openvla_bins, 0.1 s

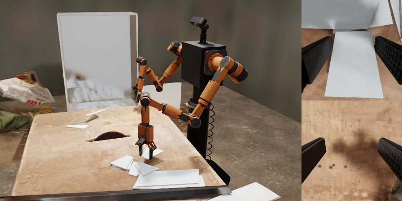R -120 3 2293, -21 95 23, -35 -29 89, 73. L -26 311 1569, 1 94 35, -84 -19 52, 59. Camera 882, 0 -94 -34

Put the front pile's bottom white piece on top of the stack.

128 128 128 128 128 128 255 119 130 128 130 121 125 142
